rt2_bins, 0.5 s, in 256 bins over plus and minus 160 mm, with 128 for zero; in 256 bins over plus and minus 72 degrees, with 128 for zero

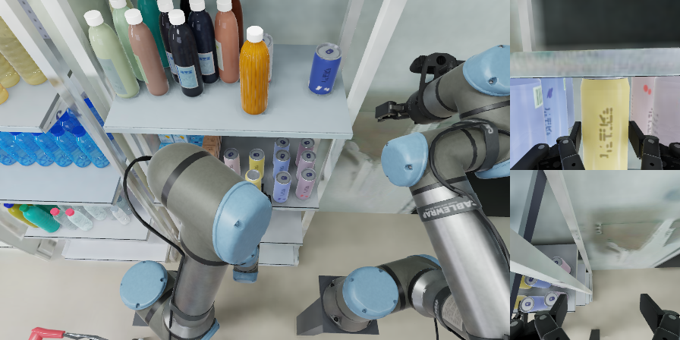R 373 -341 426, 49 1 -87, -2 -100 -2, 88. L 366 21 70, 100 -4 0, 4 100 0, 61. Camera -139 4 983, 53 1 -85, 3 -100 1

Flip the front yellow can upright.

0 128 128 128 128 128 128 0 91 129 142 105 129 128 214
